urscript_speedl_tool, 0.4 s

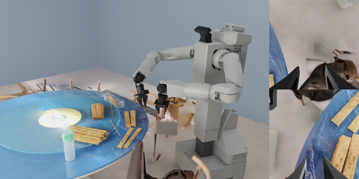R 67 755 1713, 19 87 -46, -93 1 -36, 26. L 198 779 1642, 4 99 13, 95 0 -31, 40. Base. Camera 891, 0 34 94, 100 0 0

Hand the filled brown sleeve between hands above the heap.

speedl(in_tool([0.000, 0.000, 0.000, 0.00, 0.00, 0.00]), a=5) # right
rq_move(183) # right
speedl(in_tool([0.000, 0.000, 0.000, 0.00, 0.00, 0.00]), a=5) # left
rq_move(141) # left
set_base([0.051, 0.000, -0.001])
